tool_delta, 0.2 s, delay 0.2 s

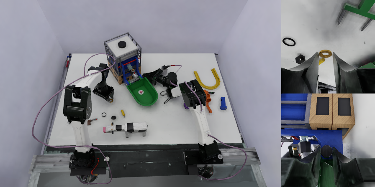R 52 921 701, -82 -1 57, 0 100 1, 22. L -172 931 519, -1 100 0, 49 0 87, 26. Camera 981, 2 86 52, 100 -2 0

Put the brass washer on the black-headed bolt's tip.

R502500499500500500478 L499503501493496499474
